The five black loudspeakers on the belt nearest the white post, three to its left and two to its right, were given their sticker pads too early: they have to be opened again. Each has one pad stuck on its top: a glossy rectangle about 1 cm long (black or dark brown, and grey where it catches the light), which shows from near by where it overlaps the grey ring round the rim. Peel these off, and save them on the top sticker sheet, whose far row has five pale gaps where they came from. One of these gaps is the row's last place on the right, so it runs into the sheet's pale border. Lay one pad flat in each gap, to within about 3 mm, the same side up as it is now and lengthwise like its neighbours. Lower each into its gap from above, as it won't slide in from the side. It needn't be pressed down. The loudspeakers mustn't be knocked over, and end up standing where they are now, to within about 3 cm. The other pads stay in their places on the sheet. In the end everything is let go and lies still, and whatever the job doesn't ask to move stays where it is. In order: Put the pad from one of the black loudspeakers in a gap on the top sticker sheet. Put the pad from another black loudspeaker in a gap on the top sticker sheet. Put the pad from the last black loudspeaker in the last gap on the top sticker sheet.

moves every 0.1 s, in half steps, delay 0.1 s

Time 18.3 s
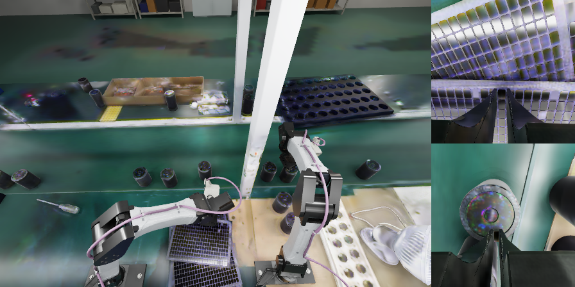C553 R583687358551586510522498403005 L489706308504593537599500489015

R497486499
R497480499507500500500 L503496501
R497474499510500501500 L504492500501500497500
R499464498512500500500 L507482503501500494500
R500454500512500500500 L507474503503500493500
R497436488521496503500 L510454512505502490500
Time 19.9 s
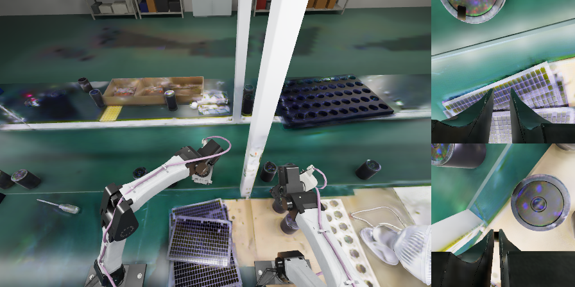C553 R555680324520578559564535432005 L484682343511592537597498476017

R388500444530450476500 L483478611509534496500
R390496454528454477500 L491502570504528500500
R388494463523458480500 L498512544501522502500
R388506477508462483500 L503504524503516501500
R383526485495464484500 L505494518503510498500
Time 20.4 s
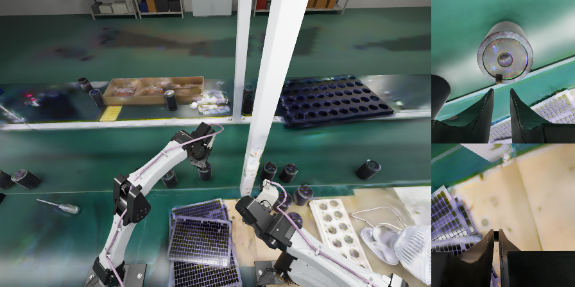C553 R527687309500573568594524475005 L481683360516592536593499462017

R399528498486474490500 L504482517505506497500
R410524503483480496500 L502480518507502496500
R433510507488488500500 L501480516507502496500
R448504507491490501500 L501480516507500496500
R460488512499494506500 L499482517507500496500
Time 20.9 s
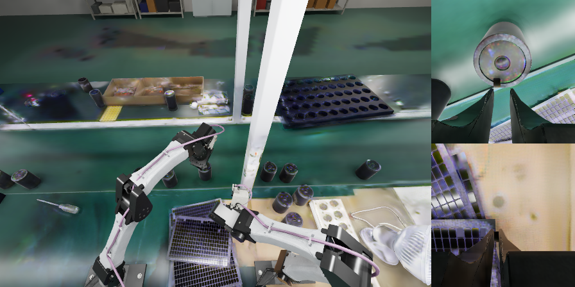C553 R514702305503584554599503489005 L481684360516592534591499459017

R463476517505496508500 L499480517507500496500
R465468520509498511500 L501482516507500496500
R466464522510498512500 L503484512505500497500
R466462522511500514500 L503490505
R466460522511500514500 L502496503
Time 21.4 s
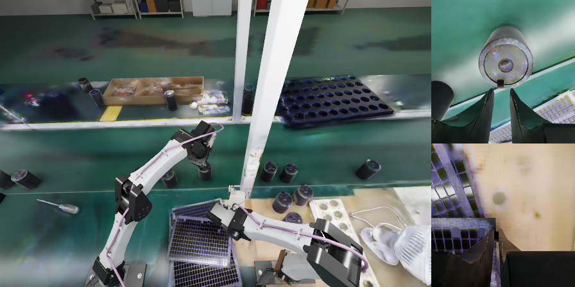C553 R513705304505587550600500490005 L481682362518591537591499459017

R466460522511500514500
R466460522511500514500
R476468518510500512500
R486478511509500506500
R493484507507500503500
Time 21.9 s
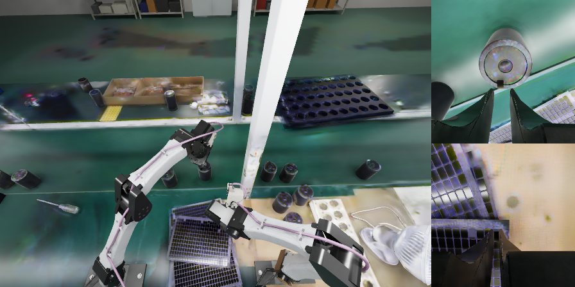C553 R510702306501585552599505491005 L481682362518591537591499459017

R496490505
R502494503
R504498502
hold
hold
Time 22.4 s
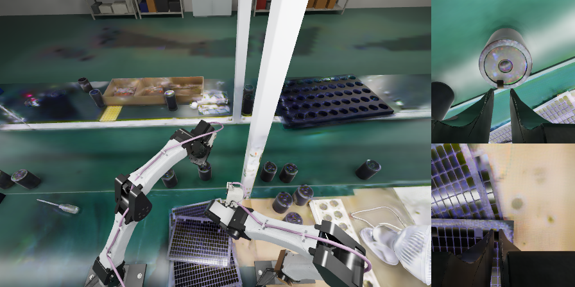C553 R509700307500584555599506491005 L481682362518591537591499459017

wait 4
R501506497496500498500 L497508499498498501500
R500508493495500496500 L494518502498498504500
R500512493496500493500 L494524499496498505500
R501514494496500493500 L494530499494498506500
R502514496496502493500 L495530496493498504500
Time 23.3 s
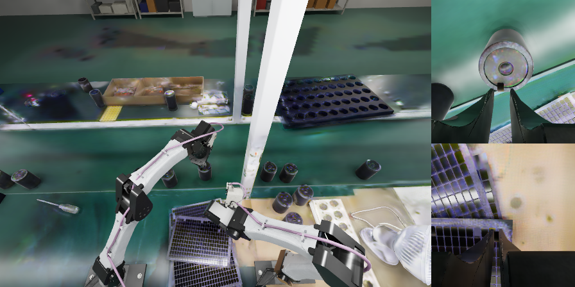C553 R509701306500584554600505492005 L481684362517592536591499459017

R503512498495502496500 L495526496495498503500
R502510499 L495520496
R501508497 L495518496495498503500
R501508497 L496516493495500503500
R500508500 L496514493
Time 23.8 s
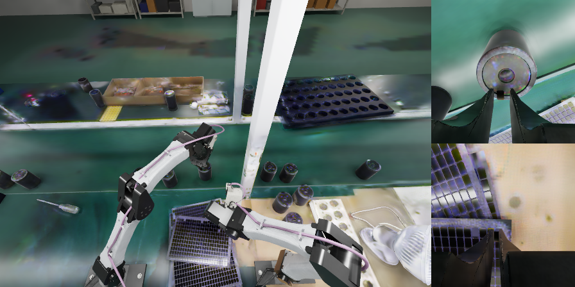C553 R509702306501584554600504492005 L481688363516592535591499459017

R499508498 L496508493
R499506498 L494508494
L494508494
L494508494
L494508494
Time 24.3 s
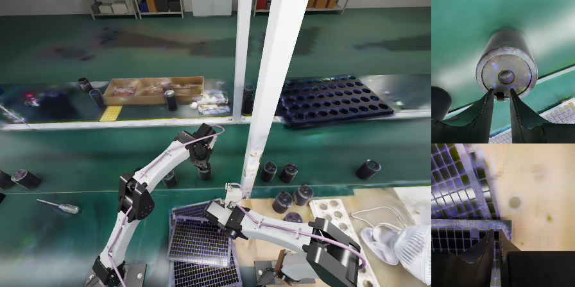C553 R509702306503585553600502491005 L481688363516593534591499459017

L494508494
L494508494
L496508493
L496508493
R503504501501500497500 L496508493497500502488
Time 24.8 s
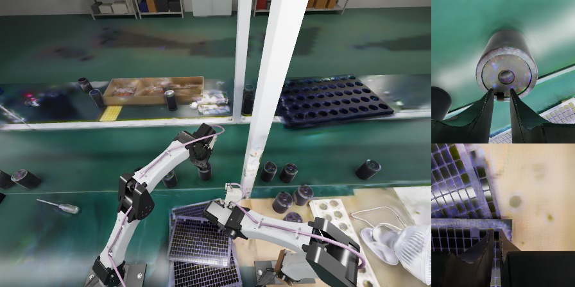C553 R509703306502585552600503491005 L481688363516593534591499459017

R504510500500500496500 L496508493497500502488
R506512498498500494500 L492508495496498505495
R506512498498500494500 L492508495
R504510500 L493508497
R504508500500500496500 L496506498
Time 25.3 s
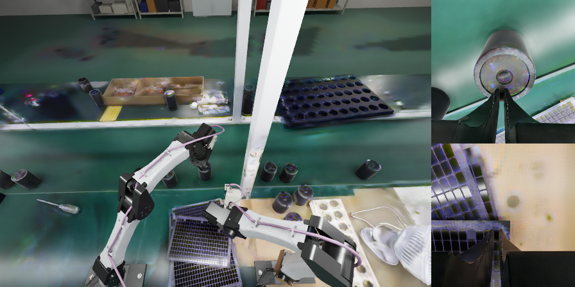C553 R509704305505586551600500491005 L482688362517593534591498459005

R504506500 L497506499499498503506
R504506500 L497506499
R503504501 L495506496
R503504501 L495508496
R503504501 L495508496
L495508496
L495508496
L493508497
L493508497
L495508496
L495508496
L493508497
R504502500 L493508497
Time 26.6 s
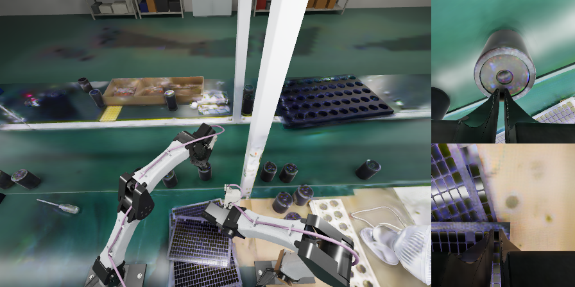C553 R510705305506586551600498491005 L482688362517593534591498459005

R503502498 L495508496
R503502498 L495508496
R503502498 L495508496
R503502498 L495508496
R503502498 L493506497
R503502498 L495508496
L495508496
L495508496
L495506496
L495506496
R501500497497500499517 L495502496
R501500497497500499517 L495496496
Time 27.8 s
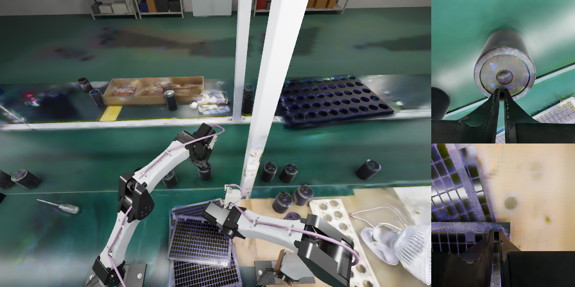C553 R510706305506586551600498491008 L482688362517593534591498459005

R499500498497500499511 L497492499501498502500
L498488501
R494496499499500503500 L499482503504498500500
R493490500 L499476503506498498500
R491482501503500508500 L498466501508498497500
R488474503505500511500 L498458501509498496500
R491450508512498519500 L499442487510496494500
